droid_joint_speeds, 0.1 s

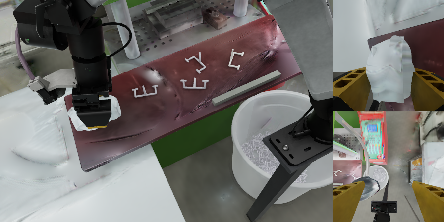R joints -12 76 98 -84 -7 -11, 272 -241 389, 49 2 -87, 1 -100 -1, 94. L joints 54 123 99 -57 -15 -22, 226 588 135, -14 26 -95, 96 -19 -19, 60. Camera -112 535 520, 57 -16 -81, -41 -90 -11

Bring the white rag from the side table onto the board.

[0.00, 0.00, 0.00, 0.00, 0.00, 0.00, 0.00, -0.01, 0.02, 0.05, -0.05, 0.01, -0.02, 0.40]
